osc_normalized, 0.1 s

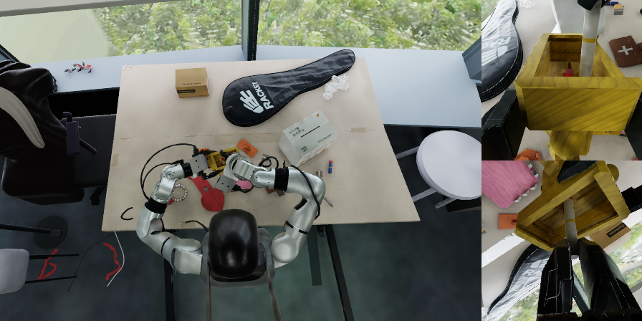R 300 9 210, 46 24 -85, 35 84 42, 8. L 314 52 160, 33 -87 -35, -94 -27 -23, 62. Camera 3 -15 1039, 33 -2 -94, -6 -100 0

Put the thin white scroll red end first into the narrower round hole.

[0.000, 0.003, -0.005, 0.000, 0.000, 0.000, 1.00, 0.000, 0.000, 0.000, 0.000, 0.000, 0.000, 0.48]
